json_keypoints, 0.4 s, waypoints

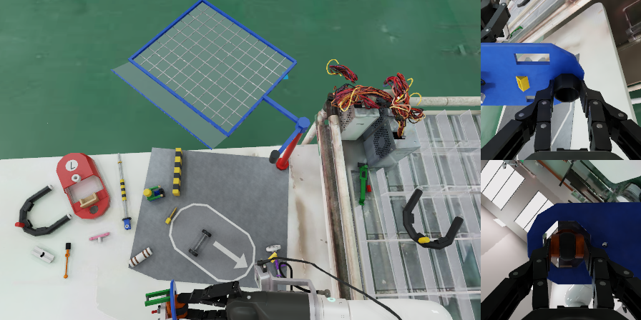R 373 105 288, 2 98 -17, -74 -10 -66, 36. L 256 124 193, 41 -85 -34, -74 -10 -66, 29. Camera 447 23 918, 34 -3 -94, 3 -100 4
{"right": {"points": [370.8, -13.1, 308.5, 393.3, 108.0, 306.3, 351.9, 102.2, 269.4]}, "left": {"points": [206.5, 225.9, 232.8, 237.5, 121.7, 176.4, 274.0, 126.6, 208.7]}}

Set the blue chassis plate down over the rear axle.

{"right": {"points": [369.7, -8.7, 307.7, 378.8, 110.5, 293.5, 363.9, 108.4, 280.3]}, "left": {"points": [206.5, 226.1, 232.3, 248.3, 123.3, 185.5, 263.2, 125.3, 198.7]}}
